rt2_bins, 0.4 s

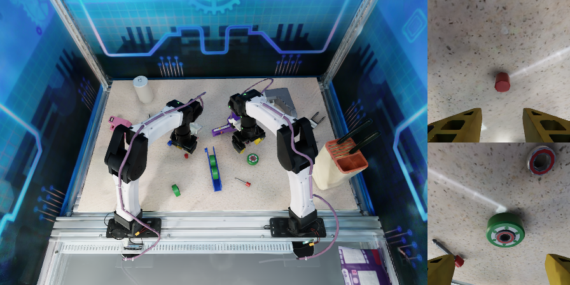R 309 -140 81, -20 -10 -97, 53 -85 -2, 70. L 306 124 69, -6 4 -100, -49 -87 0, 33. Camera -164 -8 951, 49 1 -87, 0 -100 -2

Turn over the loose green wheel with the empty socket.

0 128 128 128 128 129 128 59 128 128 128 128 128 128 164
